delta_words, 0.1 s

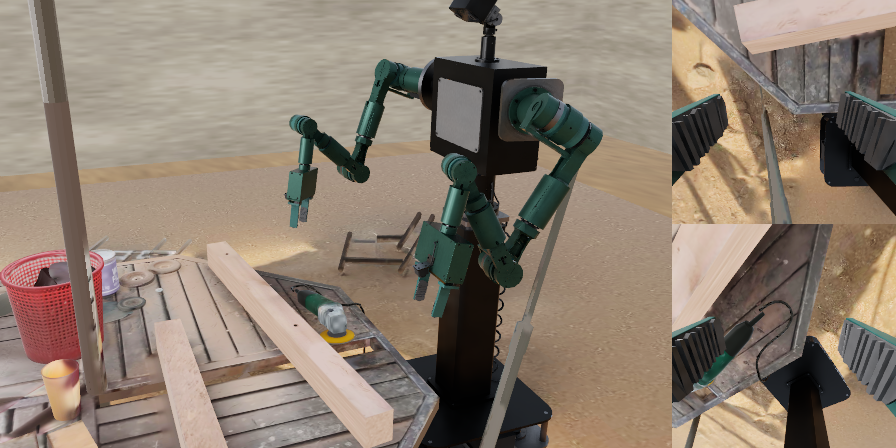R -118 704 1961, -12 99 -10, 28 13 95, 80. L 204 658 1299, -22 97 -9, -32 2 95, 80. Camera 929, 0 34 94, 100 0 0

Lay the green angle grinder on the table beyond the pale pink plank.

R right 23 down 15 near 59 tipnear 4 cw 14 tipright 4 L right 0
